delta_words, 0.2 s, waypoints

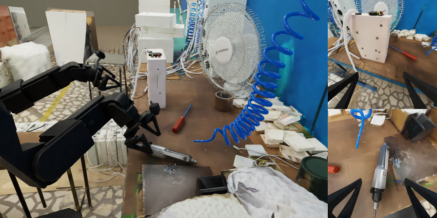R -34 480 646, 66 74 -16, -23 0 -97, 99. L -206 391 956, 86 38 34, 37 -2 -93, 99. Camera 546, 0 48 88, 100 0 0

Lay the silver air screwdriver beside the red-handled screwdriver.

R right 5 down 8 tipaway 0 close 1
